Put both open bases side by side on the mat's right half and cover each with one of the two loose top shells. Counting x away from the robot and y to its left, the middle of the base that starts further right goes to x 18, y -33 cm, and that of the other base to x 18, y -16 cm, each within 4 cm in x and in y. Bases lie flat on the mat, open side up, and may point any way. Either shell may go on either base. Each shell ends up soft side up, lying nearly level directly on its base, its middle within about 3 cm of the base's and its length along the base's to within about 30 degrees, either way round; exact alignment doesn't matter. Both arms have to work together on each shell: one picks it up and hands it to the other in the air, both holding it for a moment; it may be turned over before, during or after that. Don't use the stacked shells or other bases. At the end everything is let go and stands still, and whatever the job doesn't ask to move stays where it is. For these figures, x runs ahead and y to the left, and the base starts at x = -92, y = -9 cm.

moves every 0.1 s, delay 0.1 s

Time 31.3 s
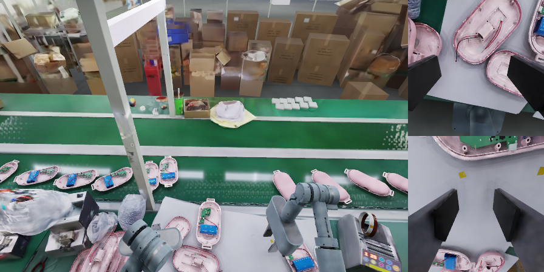C540 R549692328493600498505498400046e566642248 L461680316500597526599496515088e422650232 E500540

R421495526499507499500e467476531
R425493521500507498500e469475528
R433492516501506497500e472475524
R444494511501505496500e476477520
R457494507502504496500e480480516
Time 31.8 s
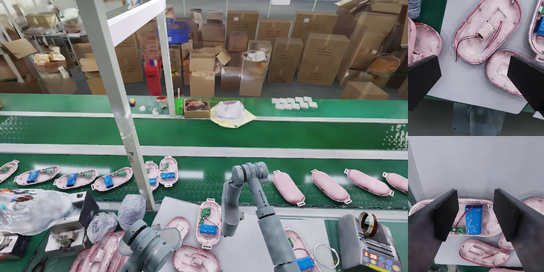C540 R511690339497600498492498400046e552631262 L461680316500597526599496515088e422650232 E500540

R469495504502503497500e485485510
R482497502e491490506
R493498501e496496503
hold
hold
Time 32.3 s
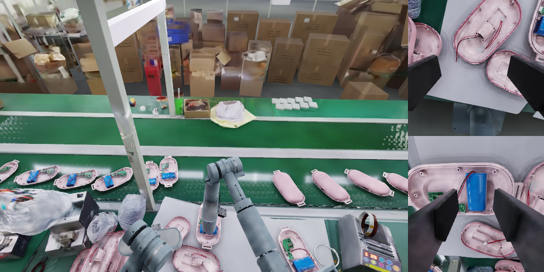C540 R502688340499600500489500401046e546626266 L461680316500597526599496515088e422650232 E500540

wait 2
R500506500
R499512499
R499514498500499499500
R499514498
R499508498e509503504
R500506499e510503505
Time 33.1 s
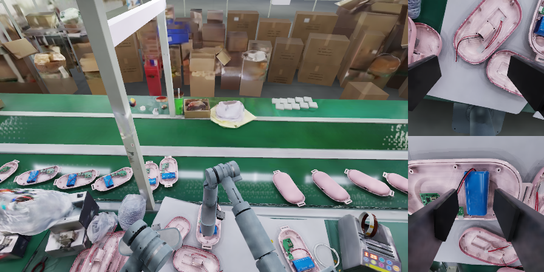C540 R500694339500600500490500401046e547626265 L461680316500597526599496515088e422650232 E500540

R502508501
R501507500
R500505499
R500503500500500500495
R500501500500500500495
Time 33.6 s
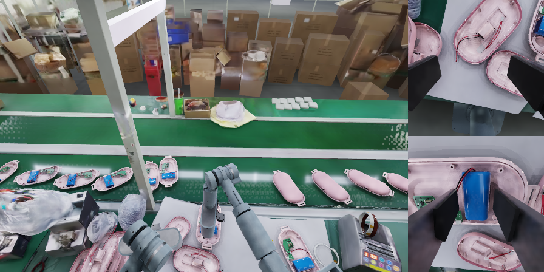C540 R501696340500600501490501400042e549627266 L461680316500597526599496515088e422650232 E500540

R500500500500500500489
R500500500500500500489
R500500499499500500489
R500500500500500500495
R500500500500499500495
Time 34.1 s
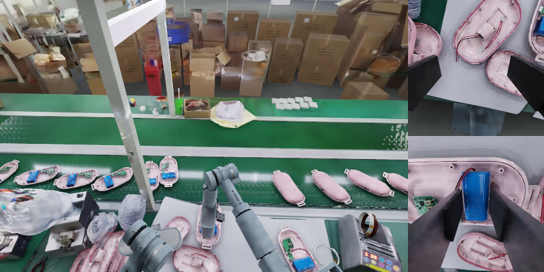C540 R501696340500600501490501400034e549627267 L461680316500597526599496515088e422650232 E500540

R500494500500500500495
R500488501500500500505
R499487500e505500505
R499486500e506500506
R501486502
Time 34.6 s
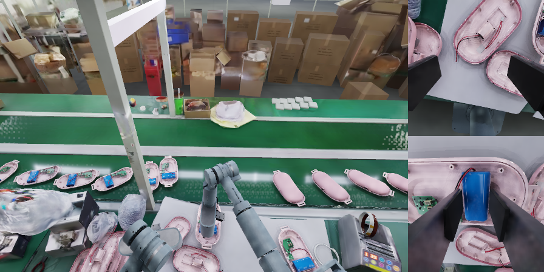C540 R501692339500600500491500400034e550627268 L461680316500597526599496515088e422650232 E500540

R500486502
R500492501
R500498500
hold
hold
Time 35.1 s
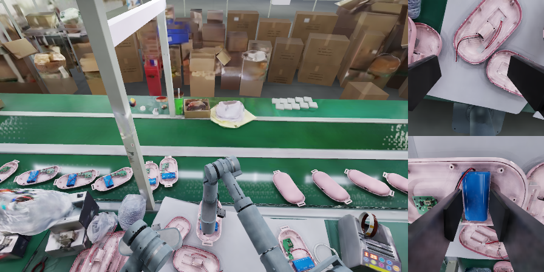C540 R501688339500600500491500400034e551627268 L461680316500597526599496515088e422650232 E500540

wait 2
R503500499e502503498
R511502496500498501500e508509494
R522504491500495502500e515517487
R533506485499494502500e521522481
R541507479499493501500e526526476
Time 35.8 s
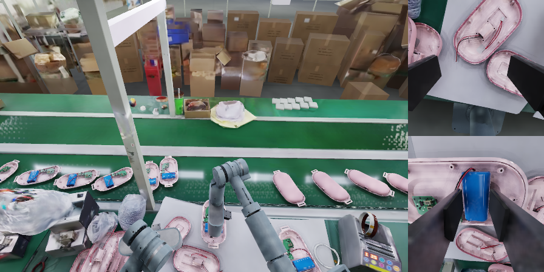C540 R510689335498600500497500400034e556633263 L461680316500597526599496515088e422650232 E500540

R545506474500491500500e529527471
R549505468501490500500e531527466
R548504465501490499500e531525464
R544503464500491499500e528520466
R537500467500492499500e525515470
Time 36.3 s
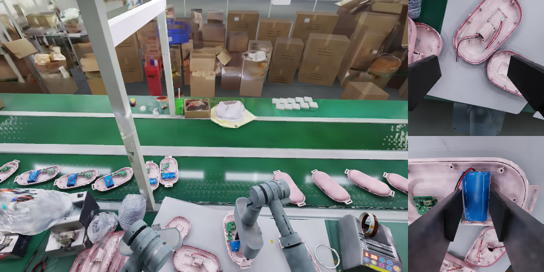C540 R534690319499600500516500401034e570644248 L461680316500597526599496515088e422650232 E500540

R528500474501493499500e519511476
R517500485500496499500e511506485
R506500494e504502496
hold
hold
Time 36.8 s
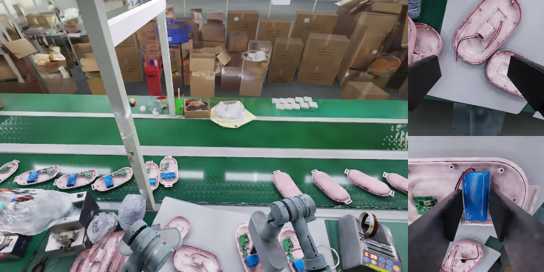C540 R542691311500600500522500403034e577648240 L461680316500597526599496515088e422649233 E500540

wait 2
L501501500e500500500
L504502501500497499500e501499502
L508503502499494498500e502498506
L512504503498493498500e504497510
L516505505498491497500e505496512
L518506505497488496500e505496514
L519506505496486496500e506495516
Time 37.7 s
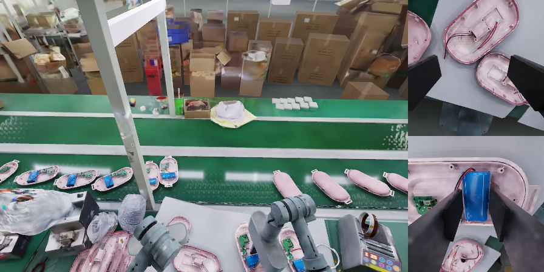C540 R542691311500600500522500403034e577648240 L468683317501598522594492532088e424648237 E500540

L521506506497485496500e507494517
L522507506496484497500e507493517
L522508505495483497500e508492519
L521508505496482497500e506492518
L520508504495481497500e506492519
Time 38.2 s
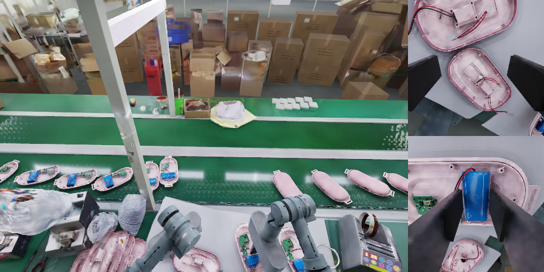C540 R542691311500600500522500403034e577648240 L479687320501599515578490562088e428644247 E500540

L519507503495481498500e507491519
L518506503495482499500e508490518
L516506502495482499500e507490517
L514505502496483499500e506491515
L512505502496484500500e505491514
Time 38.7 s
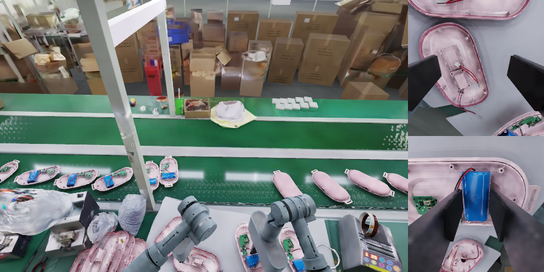C540 R542691311500600500522500403034e577648240 L488691321501600505551495586088e431639256 E500540

L510504501496485501500e506491513
L508502501497488501500e505493511
L507502501498490500500e503495508
L505502501499493500500e502496505
L502501500499496500500e501498503
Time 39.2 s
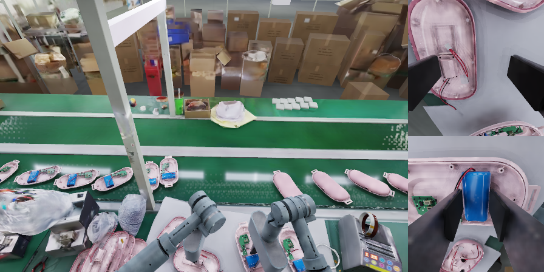C540 R542691311500600500522500403034e577648240 L493693321500600500530500595088e433636261 E500540

Le500499502
hold
hold
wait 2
R500506500 L500500500500500500495
R500511500 L500500500500500500495
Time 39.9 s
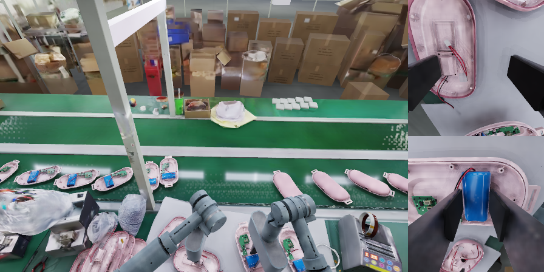C540 R542691312500600501522501403034e577649240 L493693321500600499529501596084e433636262 E500540

R500509500 L500506501500500500489e486498513
R500507500 L500512501500500500489e482498516
R500507500 L496514503501501501489
R501506499 L498512501500501501489
R501505499 L499508500500500501489
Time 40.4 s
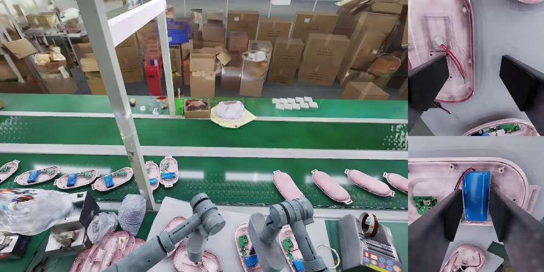C540 R542695312500600500522500403034e578649239 L494698321500600499529501596063e428635266 E500540

R500505500 L499505500500500500489e489498509
R500502500500500500514 L499503499500500500489e489498509
R500500500500500500512 L498500501500500500489
L500500501500500500489
L500500500500500500489
